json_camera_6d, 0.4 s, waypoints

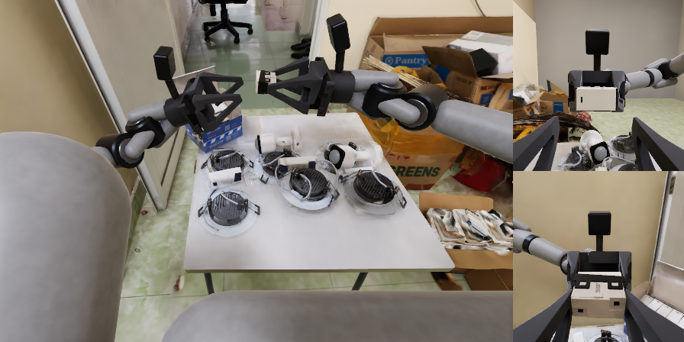R 30 -155 447, -100 -4 -5, -1 -72 69, 42. L -37 -145 458, 93 -25 -26, -1 72 -69, 60. Base. Camera 439, 0 -69 -72
{"right": {"position": [0.030, -0.155, 0.447], "rotation": [0.065, -0.693, -0.718, -0.007, -0.720, 0.694], "gripper": 0.042}, "left": {"position": [-0.037, -0.145, 0.458], "rotation": [-0.359, -0.649, -0.671, -0.005, 0.720, -0.694], "gripper": 0.060}, "base": [0.000, 0.000, 0.000]}

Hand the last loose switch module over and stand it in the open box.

{"right": {"position": [0.030, -0.155, 0.447], "rotation": [0.066, -0.693, -0.718, -0.007, -0.720, 0.694], "gripper": 0.000}, "left": {"position": [-0.005, -0.156, 0.448], "rotation": [-0.367, -0.641, -0.674, -0.025, 0.731, -0.681], "gripper": 0.061}, "base": [0.000, 0.000, 0.000]}
